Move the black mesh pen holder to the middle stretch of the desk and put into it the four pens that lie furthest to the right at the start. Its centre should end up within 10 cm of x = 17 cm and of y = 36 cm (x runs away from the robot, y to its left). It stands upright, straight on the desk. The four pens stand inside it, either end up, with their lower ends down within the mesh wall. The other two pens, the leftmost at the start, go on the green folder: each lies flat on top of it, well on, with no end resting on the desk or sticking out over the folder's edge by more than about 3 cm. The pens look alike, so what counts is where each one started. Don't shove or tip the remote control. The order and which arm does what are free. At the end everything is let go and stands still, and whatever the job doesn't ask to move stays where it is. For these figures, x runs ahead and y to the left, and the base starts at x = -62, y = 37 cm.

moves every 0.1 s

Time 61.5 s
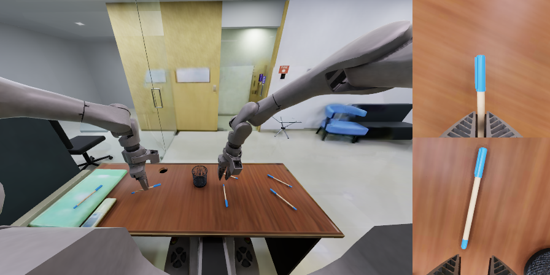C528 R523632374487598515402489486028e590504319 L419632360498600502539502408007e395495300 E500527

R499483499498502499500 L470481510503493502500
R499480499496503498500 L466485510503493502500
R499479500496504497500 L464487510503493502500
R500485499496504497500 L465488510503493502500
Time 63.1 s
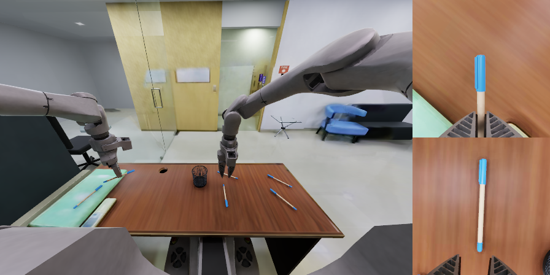C528 R526628373500600503400500503028e581506323 L383620370489599510560514422007e388494290 E500527

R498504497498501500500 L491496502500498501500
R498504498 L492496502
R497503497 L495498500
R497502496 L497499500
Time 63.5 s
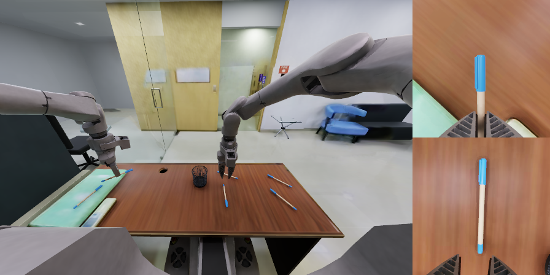C528 R526630374500600502400500504028e580507324 L381619370489599509562514423007e389494290 E500527

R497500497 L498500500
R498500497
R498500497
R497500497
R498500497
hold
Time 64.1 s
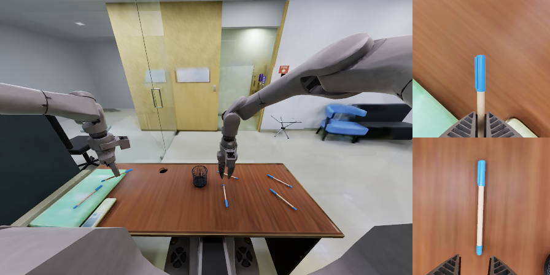C528 R526630373500600501400500504028e580507324 L381619370489599509562514423007e389494290 E500527

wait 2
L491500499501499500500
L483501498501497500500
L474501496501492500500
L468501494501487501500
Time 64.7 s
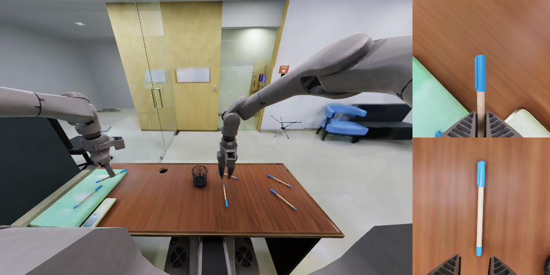C528 R526630373500600501400500504028e580507324 L372619369487599510567516428007e387495289 E500527

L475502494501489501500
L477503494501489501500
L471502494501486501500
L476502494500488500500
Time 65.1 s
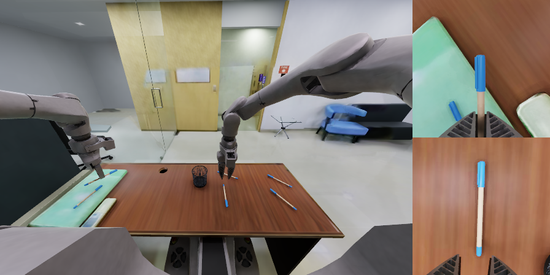C528 R526630373500600501400500504028e580507324 L360619367483598509578519440007e386497289 E500527

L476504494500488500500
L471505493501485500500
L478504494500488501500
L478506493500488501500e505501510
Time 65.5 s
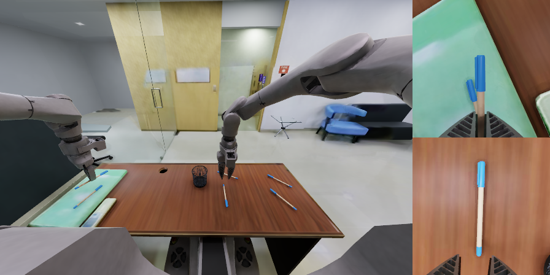C528 R526630373500600501400500504028e580507324 L350621365480598507587520455007e387499291 E500527

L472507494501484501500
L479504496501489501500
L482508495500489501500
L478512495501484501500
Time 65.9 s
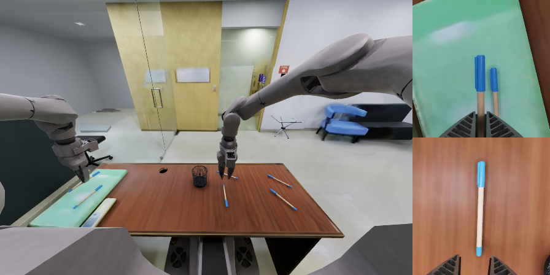C528 R526630373500600501400500504028e580507324 L340622364477597505593523473007e389501295 E500527

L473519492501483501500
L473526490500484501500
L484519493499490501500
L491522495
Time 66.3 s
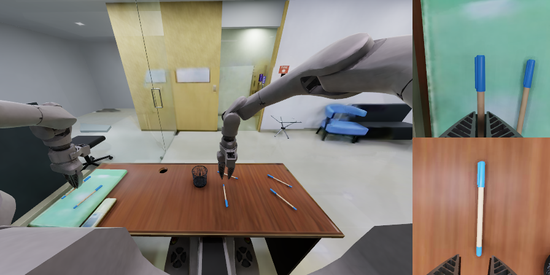C528 R526630373500600501400500504028e580507324 L330630361475597501596525490007e392507302 E500527

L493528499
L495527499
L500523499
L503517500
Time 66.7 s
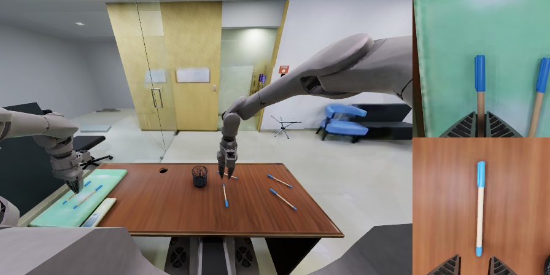C528 R526630373500600501400500504028e580507324 L328638360475597501596525490007e394513306 E500527

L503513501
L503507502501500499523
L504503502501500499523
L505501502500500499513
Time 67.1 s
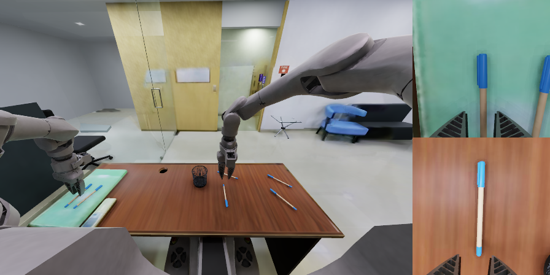C528 R526630373500600501400500504028e580507324 L327641360474597501596526490028e394515306 E500527

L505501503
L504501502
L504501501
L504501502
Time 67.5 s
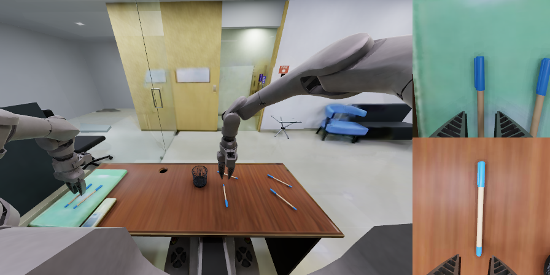C528 R526630373500600501400500504028e580507324 L328641360475597501596525490028e394515306 E500527

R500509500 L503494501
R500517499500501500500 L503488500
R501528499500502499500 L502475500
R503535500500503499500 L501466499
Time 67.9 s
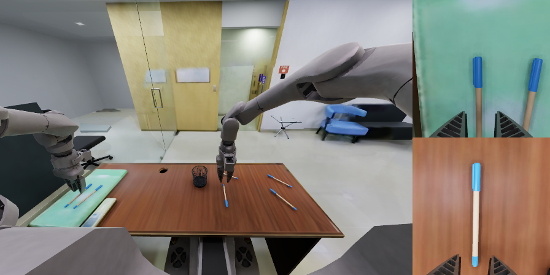C528 R525637371499600500400499505028e580511325 L330635360476597500596524490028e393511304 E500527

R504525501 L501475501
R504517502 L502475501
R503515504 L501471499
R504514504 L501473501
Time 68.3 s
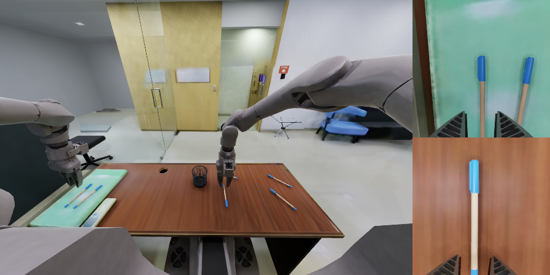C528 R525644371499600499400499506028e579515326 L331625361476597501596524490028e392504301 E500527

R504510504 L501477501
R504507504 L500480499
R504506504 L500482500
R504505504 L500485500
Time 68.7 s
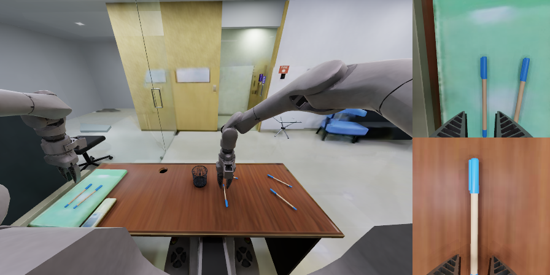C528 R525646370499600499400499506028e578517326 L332617361476597501597524490028e392500299 E500527

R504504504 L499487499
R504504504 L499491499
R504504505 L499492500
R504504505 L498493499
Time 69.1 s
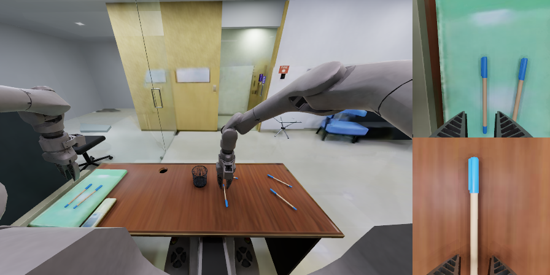C528 R525647371499600499400499507028e578517326 L332614361476597501597524490028e392499298 E500527

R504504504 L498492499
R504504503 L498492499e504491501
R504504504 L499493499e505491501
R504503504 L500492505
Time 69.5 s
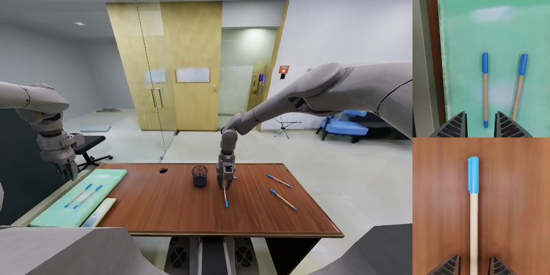C528 R525648370499600499400499506028e578518326 L332612360476597500596524490028e393497298 E500527

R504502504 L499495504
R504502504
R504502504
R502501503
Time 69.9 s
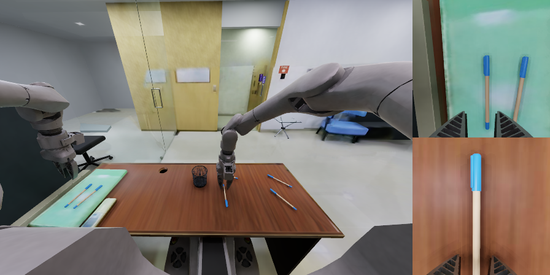C528 R525648371500600500400500507028e578518326 L332611360475597501596525490028e393496298 E500527

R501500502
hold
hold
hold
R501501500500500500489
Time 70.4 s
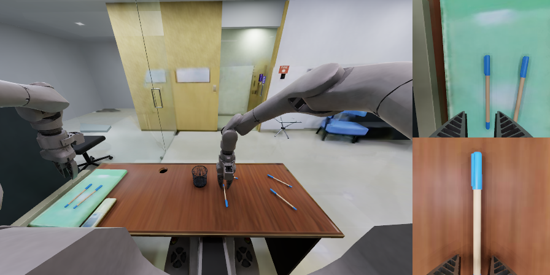C528 R526648371500600500400500506025e578518326 L332611360475597501596525490028e393496299 E500527

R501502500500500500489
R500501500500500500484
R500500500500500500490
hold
